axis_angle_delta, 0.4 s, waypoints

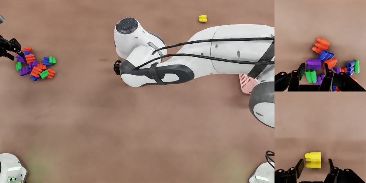R 426 40 24, 0 0 -100, 4 -100 0, 62. L 507 580 42, 3 -26 -96, 16 -95 26, 51. Camera -2 0 892, 38 1 -93, 3 -100 0

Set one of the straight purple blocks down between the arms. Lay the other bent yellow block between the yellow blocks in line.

right position: 0.3 0.6 -0.6; rotation: 0.70 0.71 -0.07 0.6
left position: 0.6 0.3 -0.8; rotation: 0.17 -0.82 0.55 0.7; gripper: 5.2
